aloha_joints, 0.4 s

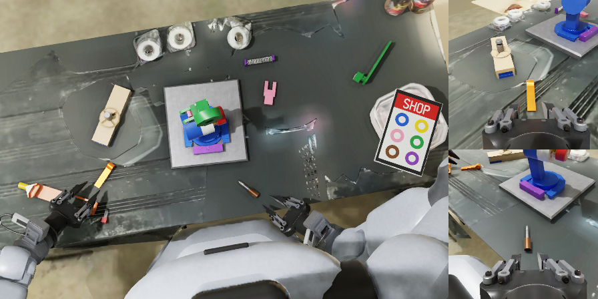R joints -22 44 -105 95 54 27 38, 200 -128 43, 53 47 -71, 66 -75 0, 29. L joints 79 -42 -3 -69 -25 -19 24, 314 307 38, 56 -54 -63, -70 -71 -1, 38. Camera 118 1 1500, 16 -3 -99, -18 -98 0
[1.383, -0.727, -0.060, -1.212, -0.429, -0.331, 0.411, 0.42, -0.383, 0.765, -1.840, 1.657, 0.937, 0.466, 0.658, 0.32]

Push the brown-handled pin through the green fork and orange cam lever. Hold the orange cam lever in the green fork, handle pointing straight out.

[1.340, -0.761, -0.042, -1.186, -0.407, -0.312, 0.412, 0.42, -0.388, 0.806, -1.820, 1.619, 0.972, 0.456, 0.642, 0.33]
